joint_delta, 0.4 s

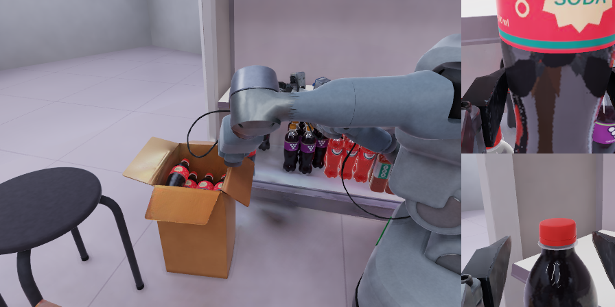R joints -45 87 -24 113 11 -28 73, 530 -28 468, 96 -26 8, -26 -97 0, 56. L joints 155 52 -80 -80 -92 -38 29, 560 -44 326, 29 -96 -7, -96 -29 0, 60. Camera 7 821 769, 55 -66 -51, -77 -64 0

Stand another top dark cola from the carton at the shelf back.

R541480524476543513490460 L517489467500521517500459
